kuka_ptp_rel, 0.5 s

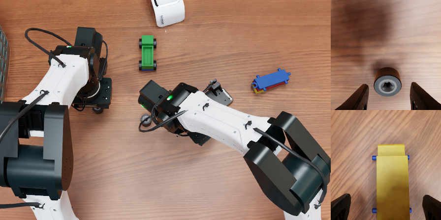R joints 45 118 78 -58 29 103, 305 -59 47, 30 -39 -87, -81 -58 -2, 69. L joints -5 115 75 -51 -1 -4, 356 210 37, 1 0 -100, -5 -100 0, 37. Camera 24 60 916, 33 -3 -94, -4 -100 2

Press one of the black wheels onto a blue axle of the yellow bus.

R: PTP_REL {A1 -1.34, A2 0.74, A3 -2.48, A4 4.49, A5 0.18, A6 -1.98}
R: GRIP(57.7)
L: PTP_REL {A1 0.03, A2 0.47, A3 0.21, A4 0.03, A5 0.18, A6 -0.02}
L: GRIP(36.4)
